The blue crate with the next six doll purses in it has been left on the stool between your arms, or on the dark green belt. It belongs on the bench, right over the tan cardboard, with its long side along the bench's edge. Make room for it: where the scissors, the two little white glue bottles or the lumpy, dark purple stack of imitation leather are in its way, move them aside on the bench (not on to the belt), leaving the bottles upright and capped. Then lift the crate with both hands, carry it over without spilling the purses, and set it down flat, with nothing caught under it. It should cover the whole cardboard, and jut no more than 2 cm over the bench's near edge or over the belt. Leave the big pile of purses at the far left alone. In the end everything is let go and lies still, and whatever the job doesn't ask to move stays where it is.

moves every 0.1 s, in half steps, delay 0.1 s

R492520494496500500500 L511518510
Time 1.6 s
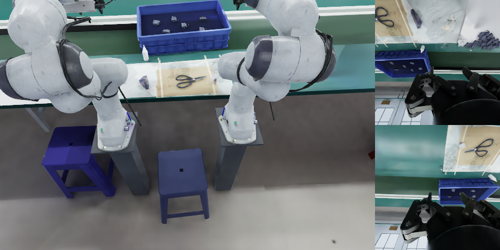C554 R569641522499588547400503492089e564597372 L390640512498588548400501494088e411598363

R483540489491500500500 L522536519497502501500
R471564482487500500500 L533556532497504501500
R462576477485502499500 L544568542496506500500
R456582476484504501495 L552574548495506497495
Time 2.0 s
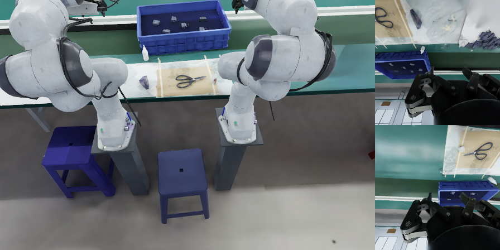C554 R568647520499590543400503491089e564596372 L392644513498588547400500496088e411596365

R454582476486504502495 L554576549495506497495
R453582477486504502493 L553574550495506497494
R452582479487504505500 L553574550495504497500
R451582481487504505500 L554572549495504497500
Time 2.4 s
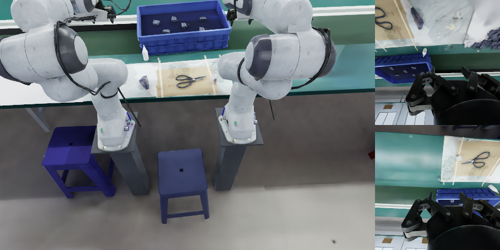C554 R562659516500594535400504492083e564595373 L399656519499589545400499499083e409589372

R452582484487504505500 L554574549495504497500
R452582484488504503500 L552574548495506497500
R452582484488504503500 L552574548495506497500
R452582484488504503494 L552574548495504497494
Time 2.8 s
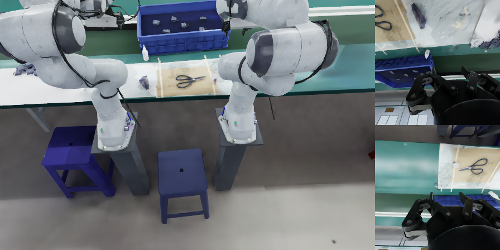C554 R557672512501596527400503492082e565592376 L406666525500590543400499502082e407581383

R452584484485504504494 L554576549495504497494
R453584482485504504493 L554576549495504497493
R451584481485504504500 L553574550495504497500
R451584483485504504500 L554572553495504497500
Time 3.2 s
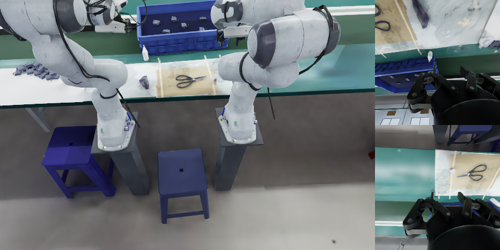C554 R551686508501598518400502492075e565586383 L413679531501591540400499505074e408574399

R451584481486504502500 L553570555495504497500
R453586482486504502500 L554570557495504497500
R453586482486506502500 L554572557495504497500
R458588482486506502494 L555574560495504497495
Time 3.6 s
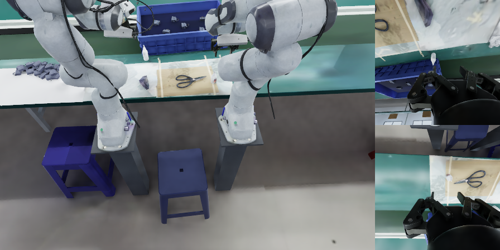C554 R544696505500599511400501493074e563580392 L419689536502592539400499507074e409571413

R470586483487504500494 L553572559495506497495
R486564491491502500494 L539554548496504498495
R491550496493500501500 L535548543496504500500
R491538500495500502500e486480562 L530540539
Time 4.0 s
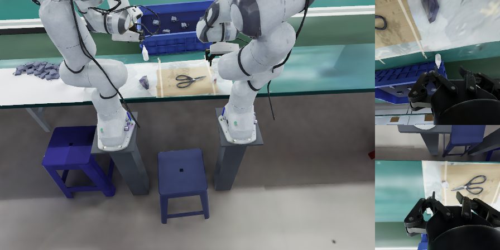C554 R539708501501600503400501495068e554575403 L425699542504593536401500510069e411570430

R488530501495500502500e494482557 L526534537
R488526503 L521528535
R487516505 L514526531500502500500
R488508507 L511522528
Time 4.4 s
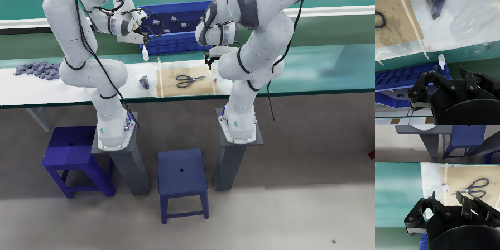C554 R539713500501600500400501495068e553573410 L430704545504594534401500511069e412571438

R488502510 L507518526
R490498511 L508516524
R490496511 L508514524500502500500
R491496509 L509514522
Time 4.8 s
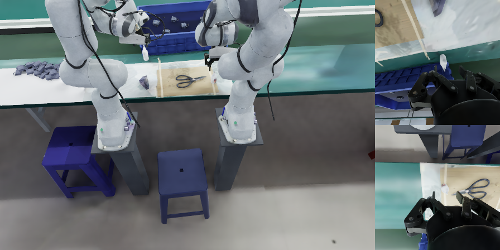C554 R538714500501600500400501494068e553573412 L431707547504594534401500512069e412572443

R492498507 L507514521
R494500504 L504510520
R496502503 L501506516
L499502515
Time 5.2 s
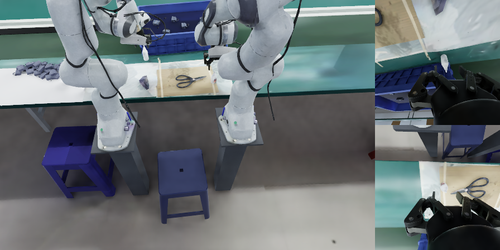C554 R537714501500600501400500494068e553573412 L432709548505594533401501512069e412573446

L500498513
L498498513
L498498513
L499500511
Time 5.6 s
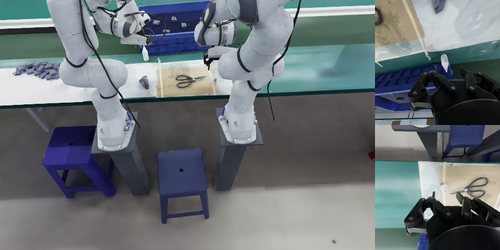C554 R537714501500600500400500495068e553572413 L432709548505594533401501513069e412573447

L500500509
L500502504
hold
hold
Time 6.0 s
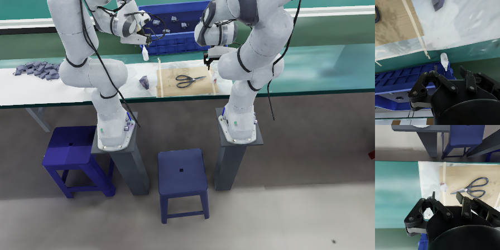C554 R537714501500600500400500495068e553572413 L432709550505594534401500512069e412573447

hold
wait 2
R502518501 L500514504
R500536500 L501532512
R499560497 L502552519
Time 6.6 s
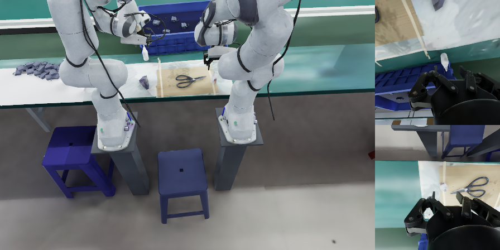C554 R537714501500600501400500495068e552572415 L433710550505594534401500513069e412573449

R499578493 L501566525
R501566489 L500556522
R502562487 L504554524
R501552489 L505548522
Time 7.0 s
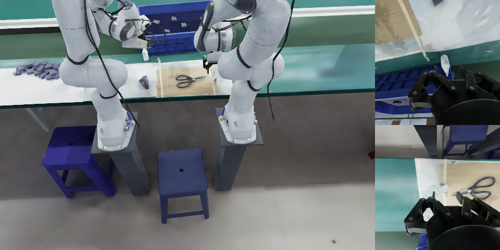C554 R536722502500600502400500495068e552570427 L432717552505594534401501512069e412576457

R500542496 L506540521
R500534496 L504536520
R499526497 L503530517
R500520500 L502526514
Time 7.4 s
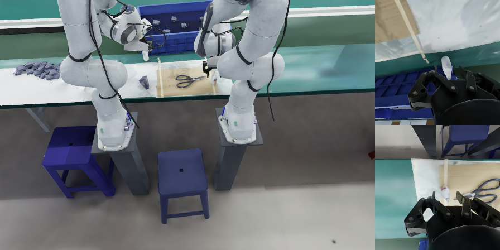C554 R536728501499600501400499496068e551570437 L433724554505594533401501513069e413580464

R500514500 L500522513
R501510498 L500514509
R501510498 L500512509
R501510498 L500512509
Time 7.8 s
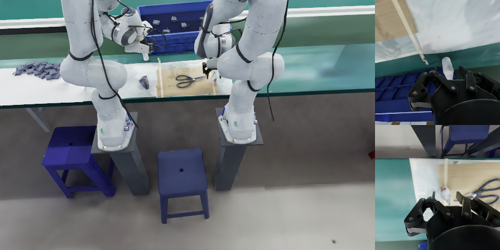C554 R536730501499600501400499497068e551571441 L433727556505594533401501513069e414582468

R502510496 L500510509
R502508496 L501508507
R502506496 L499508506
R503504499 L500504504
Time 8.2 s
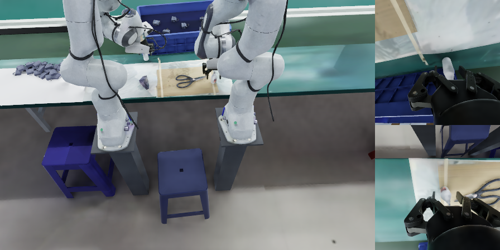C554 R536731501499600501400499497068e552571443 L433729556506594533401501513069e415583469

R503504499 L498502504
R503504499
hold
hold
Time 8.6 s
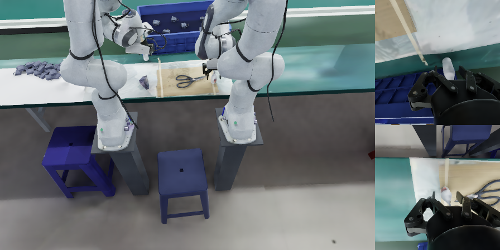C554 R536731501500600501400500495068e552571443 L433729556506594533401501513069e415584470

hold
R501500498500500500460 L501500503501500503460
R500498500500500500460 L501500503499500502460
R500498500500500500460 L502500501499500502460
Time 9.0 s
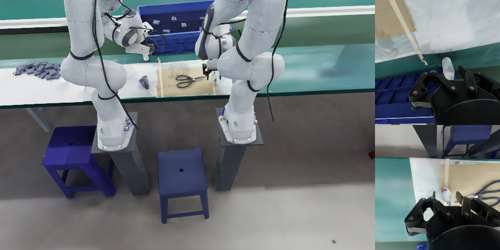C554 R536732501500600500400500495058e552571444 L433729557505594534401500513059e416584470

R500498500500500500460 L498500499500500500460
R500498500500500500467 L496502498499500502464
R500498500500500500468 L496502498499500502469
R500498500500500500468 L496502498500500500469
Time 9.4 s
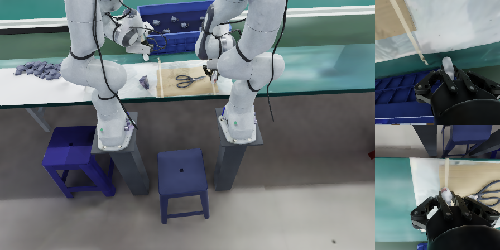C554 R536732501500600500400500495033e552571444 L433729557505594534401500513032e417584470

L499502497500500500469
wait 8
R506468505 L494470490
R512438512 L485440484
R531432533500504500490 L459430478498494499490
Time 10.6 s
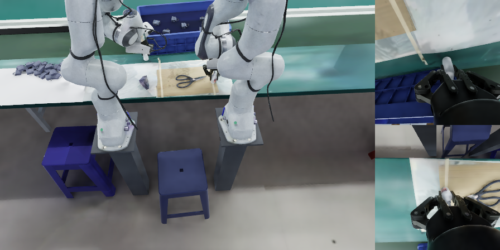C554 R536731501500600499400500496033e552571443 L433729557504594534401500513032e416583469

R548434552503508499490 L431422473499490502490
R561454563504512500490 L408432471499488502490
R572476566503512499490 L399448469499486502490
R576492568499512497490 L403464466499486502490
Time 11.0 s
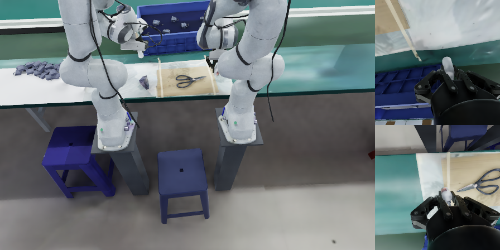C554 R541723509499600501400499502033e552570434 L424723557503594534400500507032e411580465

R576502568496512498490 L407472468499486502490
R570510572496514500490 L411478472500486500490
R565514572495516502490 L411482477500486500490
R563518573495516502490 L429496481502490501490
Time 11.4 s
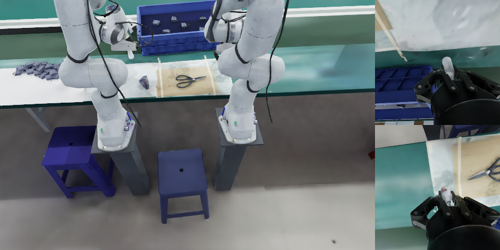C554 R553720519501600503400501508033e554570439 L409723554499594533400500498031e407579462

R563518573495516502490 L448508484
R562518574495518502490 L474516490
R563516573495518502490 L490522493
R564516573495518502490 L501522498
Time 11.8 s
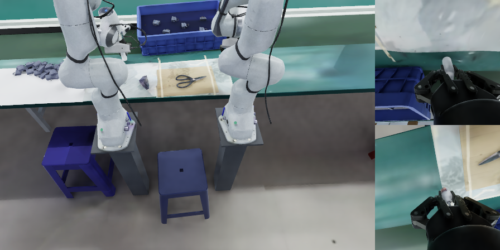C554 R562720529501600503401500517033e559571448 L400725551498594533400500493031e404579463

R564516573495516502490 L505518503
R566518574495516502490 L505510504
R566518574495516502490 L503502508
R566520574496516500490 L500494509
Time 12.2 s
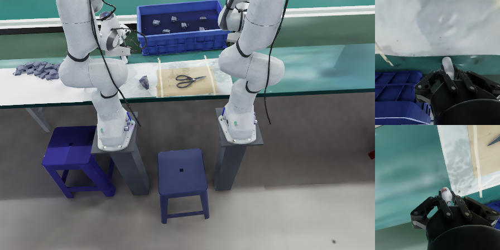C554 R571720540500600502403499525033e564573456 L400729550498594533400500494031e405581466

R569520573496516500490 L501494507
R565524572496516500490 L501494507
R562528565496516500490 L501494507
R549528550496512500490 L501494507
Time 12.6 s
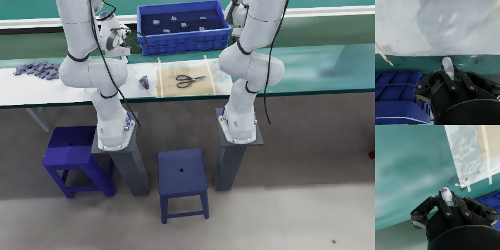C554 R580720550500600502406499533033e569576463 L400729550498594533400500494031e405581466

R537540538496508500490 L501494507
R529546527494504499490 L501496507
R523548520495504497490 L499496506
R518542513 L500496504
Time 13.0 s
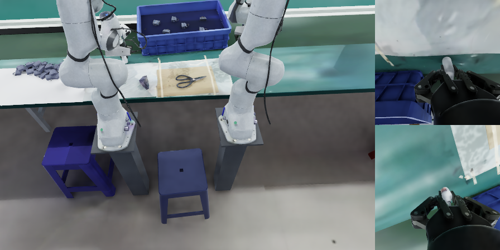C554 R585723556499600502407499537033e573579469 L401729551498594534400500495031e405581466

R514540509 L498498504
R510536507
R508536506
R508532506
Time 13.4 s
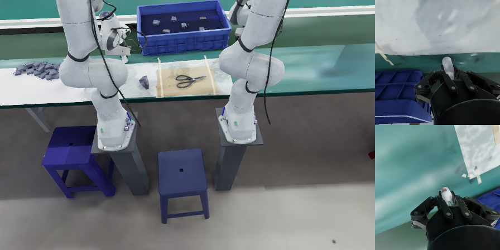C554 R587726557499600500408499538033e575582472 L400728551498594534400500495031e405581466

R506532505
R506534505
R505532507
R504532506
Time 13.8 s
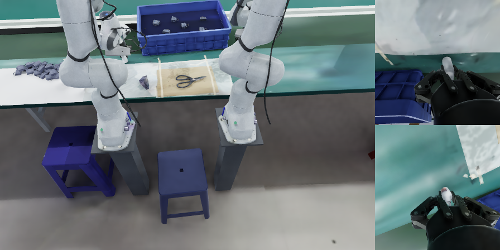C554 R587728557499600500408500538033e576582473 L400728551498594534400500495031e405581466

R504528506
R504524506
R504520506
R504518506
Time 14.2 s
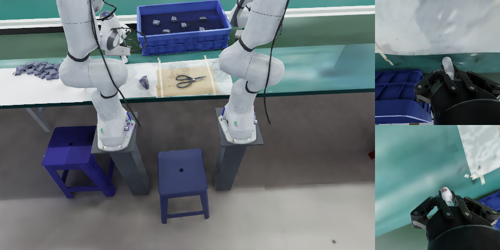C554 R587730557499600500408500538033e576583475 L400728551498594534400500495031e405581466

R502518505
R501514503
R501508503
hold
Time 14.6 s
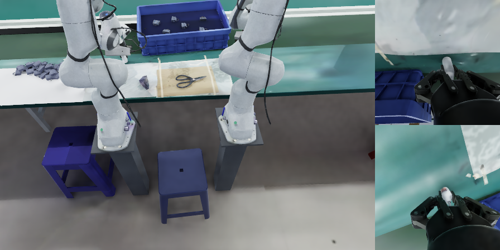C554 R587732558500600500408500538033e576584476 L400728551498594534400500495031e405581466

hold
R501496498
R500498496
R500498496
R500498496
R500498496
R500498496
R500498496
R500498496
R500498496
R500498496
R500498496
R500498496
R500498496
R500498496
R500498496
R499496497
R499496497
R501496498
R501496498
R501496498500500500528 L500500500500500500528
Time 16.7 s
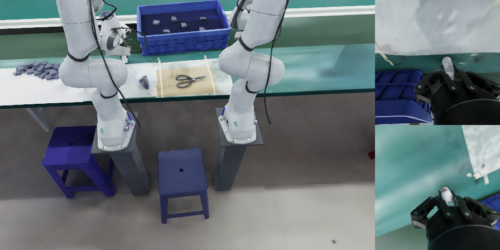C554 R587732558500600500408500538033e577585477 L401728551498594534400500495031e405581466

R501496498500500500528 L500500500500500500528
R501498498500500500528 L500500500500500500528
R499500497500500500519 L500500500500500500519
R499462497499500502506 L500462500500500500507
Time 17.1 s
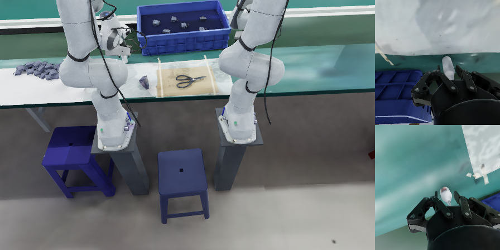C554 R587732558501600500407500538058e576584476 L401728551498594534400500495056e405581466

R500426500 L500424500
R488390492 L502380492
R473366487501502503500 L502344481
R448394470503510504500 L515366447495498502500
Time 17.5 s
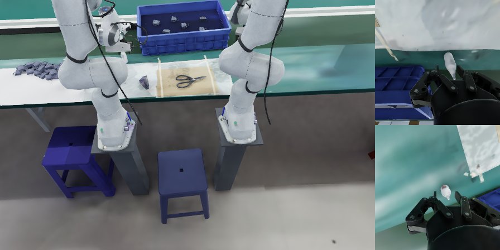C554 R588723558502600499408502539061e574581471 L402721554500594533400502494059e404578460

R430432453502516505500 L530404415489496504500
R417472442502522505500 L543448394486492502506
R412498439502526505500 L545476393486490502506
R409504445502528505500 L548488397484488501508
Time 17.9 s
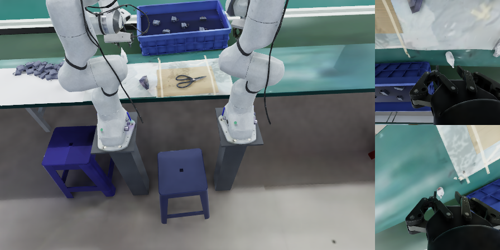C554 R580711551502600499411503546061e567574459 L407708546500596527400502493062e410572442

R408502451504528506500 L552490403485486499500
R410498456505528504495 L553488405485486499506
R412494457506528505495 L552484407487484500500
R412492457507528503494 L552482407487484500506e540498404
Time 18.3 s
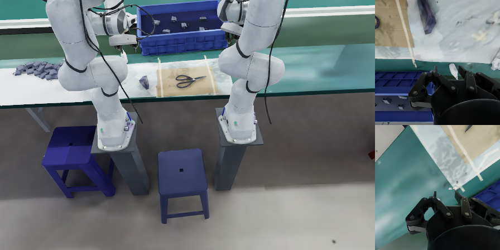C554 R566713541502600497419503559056e562572452 L417709531500599516401502488071e415570433

R412492457507528503500 L550482406488484501500
R412492457507528503500 L547482407488486503505
R410492456507528503500 L543486407488486503500
R412490457506528505500 L541496411488486503505
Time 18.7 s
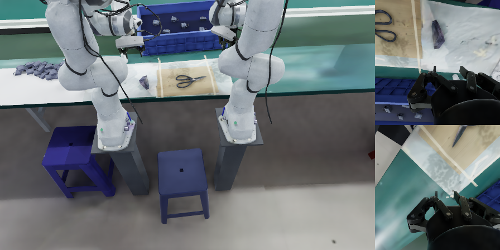C554 R556713534502600497427503568054e558571446 L425708520501600507401502483075e418570425

R412490457506528505500 L542506414488486503500
R411490459507526503500 L537528424492488503500
R411490459507526503500 L531546433496490503500
R411490459507526503500 L520564450501492503500
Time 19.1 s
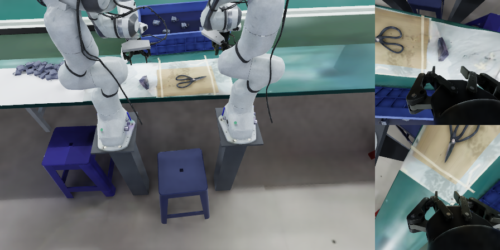C554 R543713524502600497438504579054e553570438 L433712507501600498402500478079e420571421

R411488459507528503500 L514580467504492502500
R411488459507528503495 L510586480502494501500
R409488458507528503495 L507590490
R409492458506526505494 L503566499
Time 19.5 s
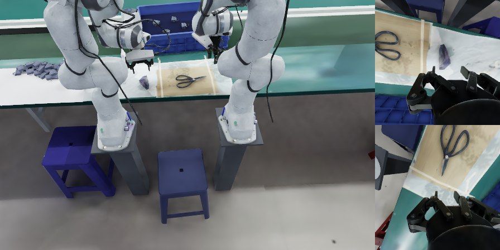C554 R533713518502600497449503586052e550570433 L435721503499600500403499477079e420571426

R407494457506526505500 L500542504
R411506459506526505500 L501520507
R414516463506524505500 L501504512
R434514477506518505500 L500498513
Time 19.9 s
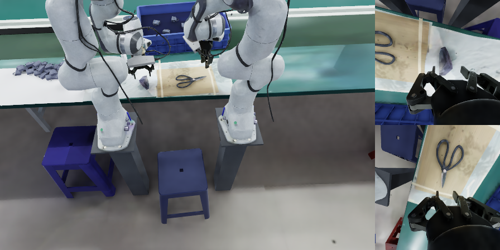C554 R521715509503600498462503592048e548571428 L435728501501600498403500476079e418571437

R444524486504510506500 L498498513
R450532493503506508500 L497500510
R451538496502502510500 L497500505
R452540499500502509500
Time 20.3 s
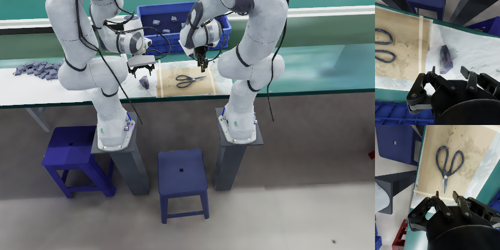C554 R518717506504600501466501594048e547571428 L435727503500600499403500475079e418571437

R456538503498500508500
R463534508498500508500
R465532512498500508500
R467530513498500508500
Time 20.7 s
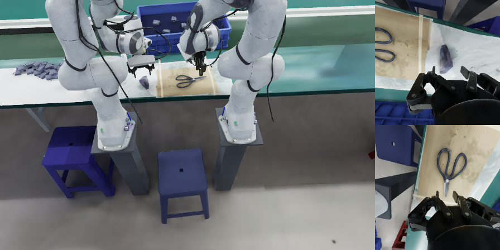C554 R516722504504600501466501594048e546571433 L435727503500600500403500475079e418571437

R467528513498500508500
R465526512498500508500
R465522512499500511500
R464516514499500511500
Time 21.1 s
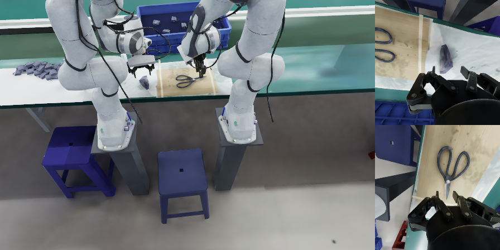C554 R516725504504600500467501594048e547571439 L435727503500600500403500475079e418571437

R464512514500498509500
R466508515500498509500
R466504515500500509500
R466504515500500509500
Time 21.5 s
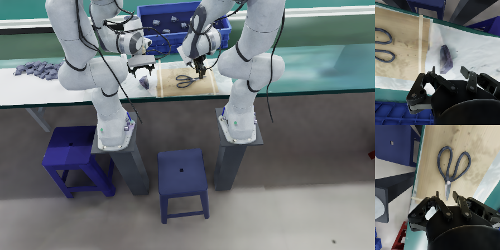C554 R515727503504600500466501594048e547571441 L435727503500600499403500475079e418571437

R468502516500500509500
R472502513498500508500
R477502511497500505500
R483502507
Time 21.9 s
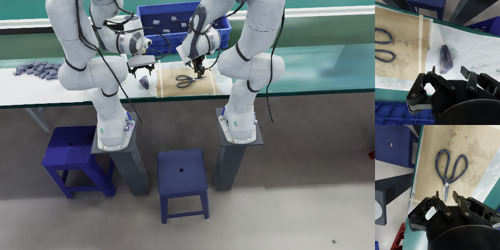C554 R512727505501600501466500594048e548572444 L435727503500600499403500475079e418571437

R491500505
hold
hold
R505498498
